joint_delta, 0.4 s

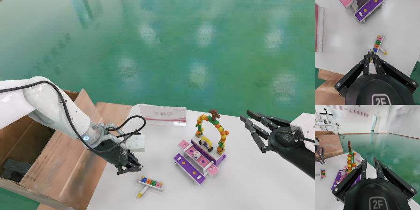R joints 59 -61 -44 33 154 55 144, 608 -67 236, 65 74 -17, 75 -65 9, 23. L joints -101 49 114 -49 55 56 -15, 432 258 70, 9 -31 -94, -94 -35 3, 10. Camera 226 41 719, 59 27 -76, 29 -95 -12

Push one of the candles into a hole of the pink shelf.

R500500500500500500500501 L795373217518205424855490
